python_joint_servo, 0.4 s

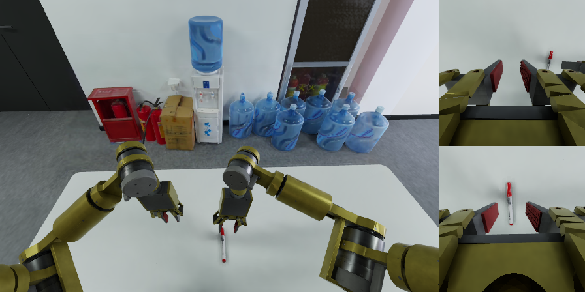R joints -56 109 -151 68 28 -96 -115, 411 -34 92, -8 12 -99, 1 -99 -12, 48. L joints -115 -97 145 -106 -17 117 -66, 415 159 162, 10 -8 -99, 4 -100 9, 31. Torso joints 322. Base. Camera 60 1 827, 73 -1 -68, 0 -100 0
right.servo_j([-0.973, 1.904, -2.631, 1.191, 0.495, -1.681, -2.010])
right.gripper.move(0.048)
left.servo_j([-2.014, -1.696, 2.537, -1.843, -0.288, 2.050, -1.155])
left.gripper.move(0.031)
torso.move(0.322)
base.move(0.000, 0.000, 0.000)

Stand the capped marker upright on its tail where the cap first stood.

right.servo_j([-0.982, 1.976, -2.694, 1.044, 0.451, -1.609, -2.010])
right.gripper.move(0.050)
left.gripper.move(0.032)
